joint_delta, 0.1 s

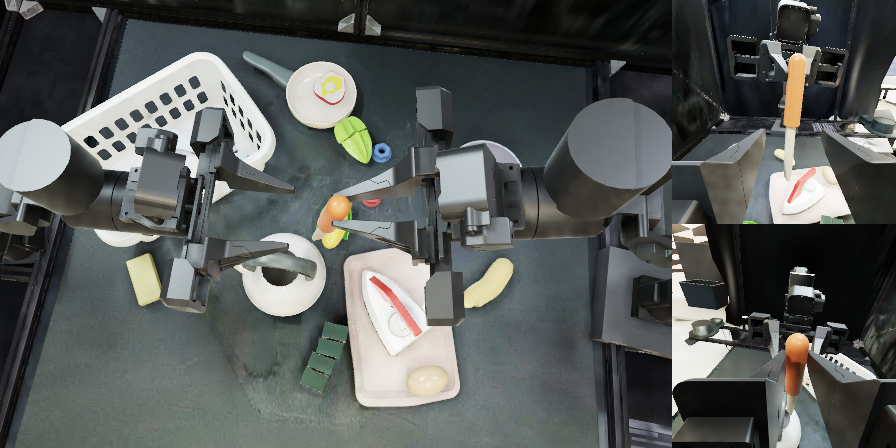R joints 5 81 61 9 -8 -6, -1 -10 339, -9 98 -18, 99 11 8, 16. L joints -8 72 42 29 0 -1, 3 51 291, 1 -100 -2, -100 -1 2, 51. Camera -115 -6 712, 27 1 -96, 10 -100 2

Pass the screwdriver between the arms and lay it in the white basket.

R500500500500500500484 L499520567414498522492
